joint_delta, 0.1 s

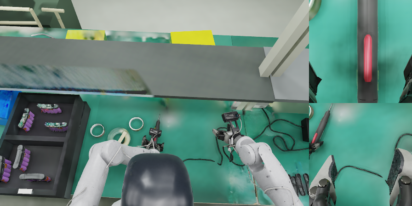R joints -84 -8 95 -121 2 15 48, 455 -311 353, 66 31 -69, 28 -95 -17, 71. L joints 2 -98 52 -73 -74 46 32, 478 16 54, 70 3 -71, -13 -98 -17, 113. Camera 42 -7 1376, 47 2 -88, 5 -100 0

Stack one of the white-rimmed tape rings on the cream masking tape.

R500500500500500500500501 L426537522464507438437501
